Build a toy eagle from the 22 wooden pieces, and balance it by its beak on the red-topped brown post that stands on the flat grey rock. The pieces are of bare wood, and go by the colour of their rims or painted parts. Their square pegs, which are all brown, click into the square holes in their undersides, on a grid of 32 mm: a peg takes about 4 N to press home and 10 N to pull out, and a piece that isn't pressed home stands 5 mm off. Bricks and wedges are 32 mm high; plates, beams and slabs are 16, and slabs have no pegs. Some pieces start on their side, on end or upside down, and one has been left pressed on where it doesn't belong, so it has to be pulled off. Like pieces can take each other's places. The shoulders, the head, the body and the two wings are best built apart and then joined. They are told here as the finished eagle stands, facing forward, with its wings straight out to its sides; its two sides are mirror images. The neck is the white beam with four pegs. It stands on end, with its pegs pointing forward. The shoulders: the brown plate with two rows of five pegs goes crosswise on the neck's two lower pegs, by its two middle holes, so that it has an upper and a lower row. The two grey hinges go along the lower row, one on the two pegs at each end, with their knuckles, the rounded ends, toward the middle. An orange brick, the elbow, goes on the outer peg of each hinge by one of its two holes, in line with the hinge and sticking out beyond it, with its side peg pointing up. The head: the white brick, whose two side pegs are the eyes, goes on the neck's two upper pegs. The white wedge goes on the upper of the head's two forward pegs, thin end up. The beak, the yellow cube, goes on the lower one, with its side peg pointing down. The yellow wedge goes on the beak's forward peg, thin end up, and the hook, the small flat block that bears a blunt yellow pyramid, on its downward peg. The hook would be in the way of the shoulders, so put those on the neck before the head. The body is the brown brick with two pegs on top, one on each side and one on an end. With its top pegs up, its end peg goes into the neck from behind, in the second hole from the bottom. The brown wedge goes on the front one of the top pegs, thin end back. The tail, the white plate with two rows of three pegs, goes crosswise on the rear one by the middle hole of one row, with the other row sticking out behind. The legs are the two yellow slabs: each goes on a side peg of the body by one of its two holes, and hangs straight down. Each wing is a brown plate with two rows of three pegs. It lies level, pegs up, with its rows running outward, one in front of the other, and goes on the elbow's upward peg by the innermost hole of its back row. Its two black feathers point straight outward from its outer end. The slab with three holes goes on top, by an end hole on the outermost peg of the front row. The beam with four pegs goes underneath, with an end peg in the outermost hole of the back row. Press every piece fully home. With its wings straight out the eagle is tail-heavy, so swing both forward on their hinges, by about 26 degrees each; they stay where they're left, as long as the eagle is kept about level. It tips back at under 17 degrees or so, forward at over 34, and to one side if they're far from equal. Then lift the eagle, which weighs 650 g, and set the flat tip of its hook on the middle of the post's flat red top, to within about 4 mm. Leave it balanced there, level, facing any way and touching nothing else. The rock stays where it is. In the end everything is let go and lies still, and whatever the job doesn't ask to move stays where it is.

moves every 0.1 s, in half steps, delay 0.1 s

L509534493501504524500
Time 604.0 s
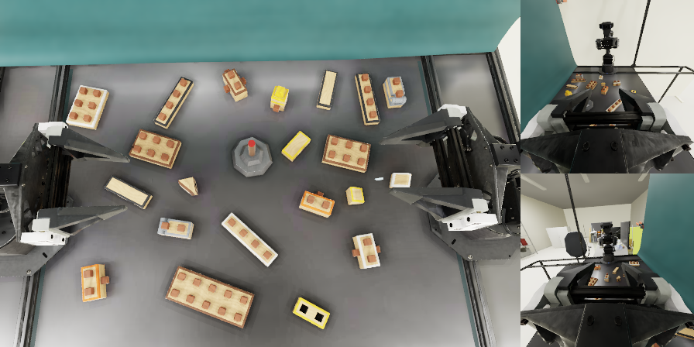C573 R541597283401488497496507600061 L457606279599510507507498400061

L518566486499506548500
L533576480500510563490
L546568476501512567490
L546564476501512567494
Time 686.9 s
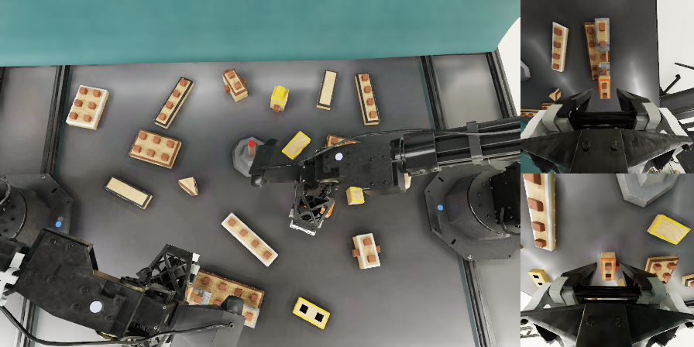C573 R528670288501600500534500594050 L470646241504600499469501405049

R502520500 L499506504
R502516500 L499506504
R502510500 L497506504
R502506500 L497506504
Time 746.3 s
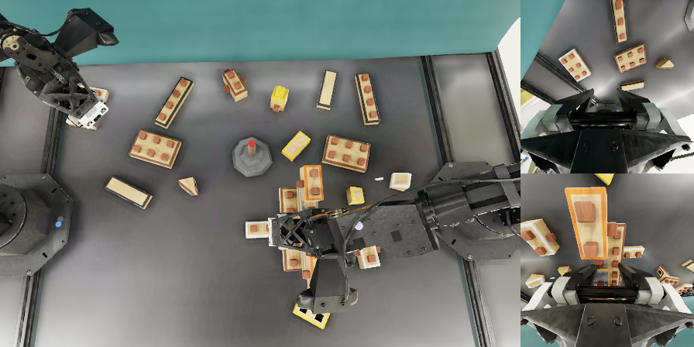C573 R521662273487598514401487493045 L422642322501600503579501439050

R494520503
R495520503
R496520501
R500520502
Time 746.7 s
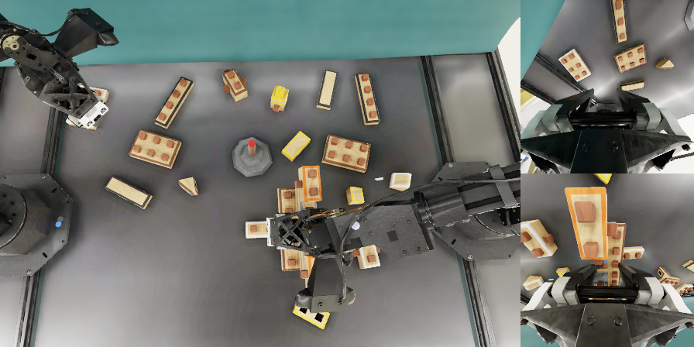C573 R521663273486598514401487493045 L422642322501600503579501439050

R499522504
R501522504
R501522504
R500500500500500500490
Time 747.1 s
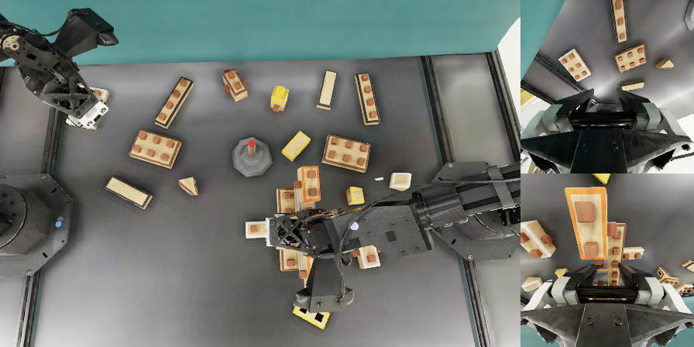C573 R520663272486598513401486493045 L422642322501600503579501439050

R500500500
hold
R502504500
R502506500
R504508501
R504510501
R504512501
R504512501
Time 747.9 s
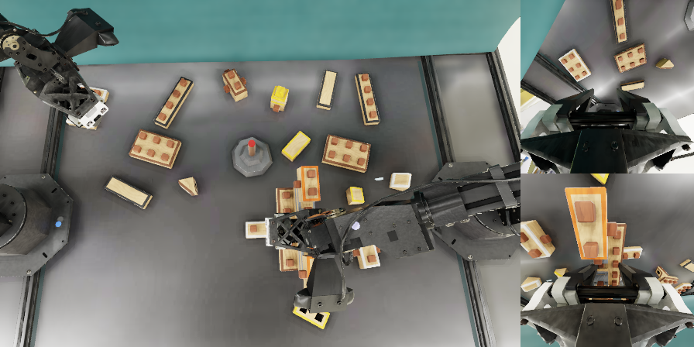C573 R520663272484598513401485493045 L422642322501600503579501439050

R504514501
R504514501
R506518501
R500500500500500500490
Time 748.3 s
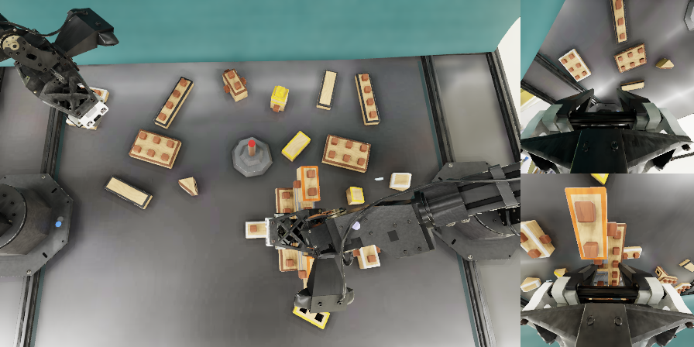C573 R520663272484598513401485493045 L422642322501600503579501439050

hold
hold
R502504500
hold
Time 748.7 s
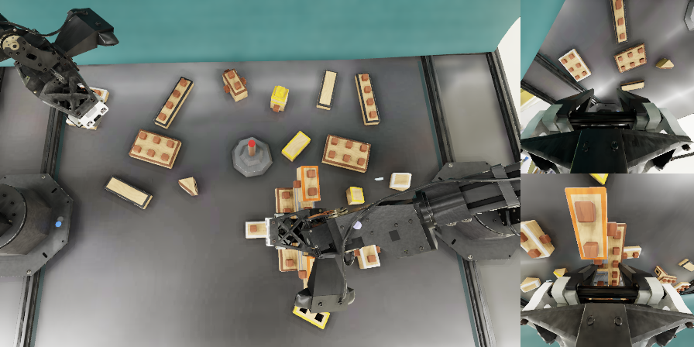C573 R520663272483598513402484493045 L422642322501600503579501439050

R500504502
R507506507503504494490
R515512512503508490490
R512516514503506490490
R506518515501506494490
R500520512
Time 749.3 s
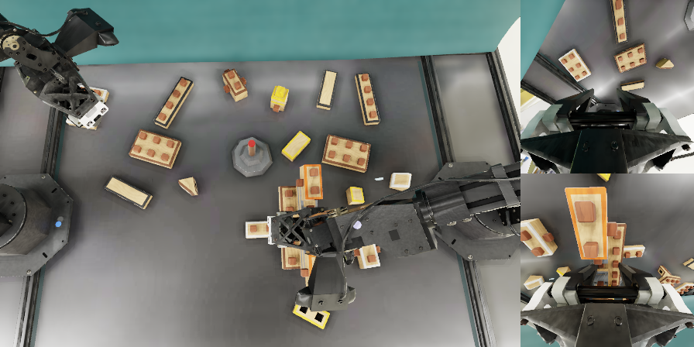C573 R521663273486598514401487494045 L422642322501600503579501439050

R499522510
R498524502
R494522501500500498490
R494520501
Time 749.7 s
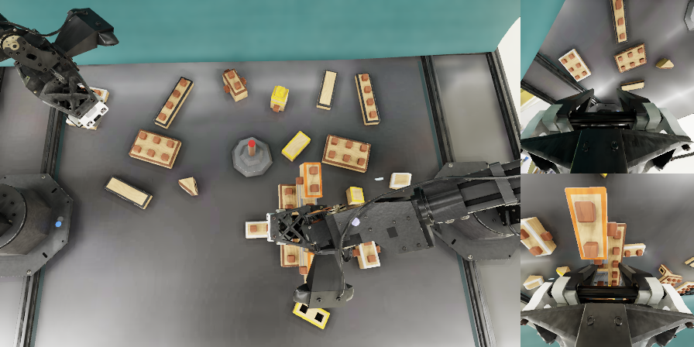C573 R521663274486598514401487495045 L422642322501600503579501439050

R492518503
R494516503
R495516505499502492490
R497518506495502489490
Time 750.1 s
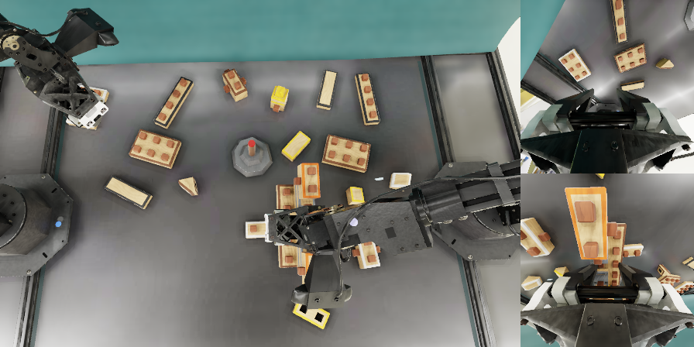C573 R520663274486598514401487494045 L422642322501600503579501439050

R497516508492504487490
R497516508490506485490
R497518508488506482490
R497518510488506482490
